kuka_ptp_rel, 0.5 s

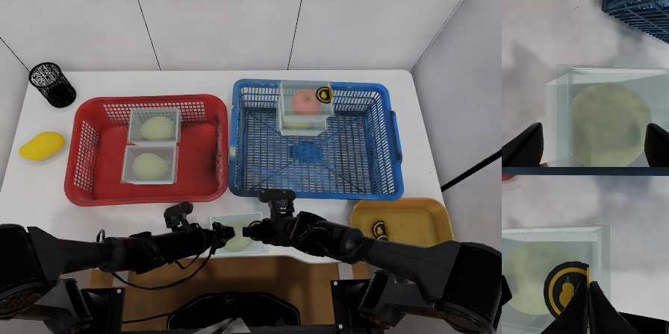R joints 57 81 -32 -10 23 64, 160 -83 90, 26 30 -92, 6 -95 -29, 1. L joints -59 92 -21 5 -19 -74, 154 25 64, 29 -60 -74, 5 -76 64, 69. Camera -21 -21 902, 39 -4 -92, -3 -100 3

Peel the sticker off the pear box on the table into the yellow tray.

R: PTP_REL {A1 -0.63, A2 -3.70, A3 -2.18, A4 2.33, A5 5.66, A6 -3.01}
R: GRIP(0.0)
L: PTP_REL {A1 0.05, A2 -0.04, A3 0.01, A4 0.10, A5 0.01, A6 -0.06}
L: GRIP(68.9)
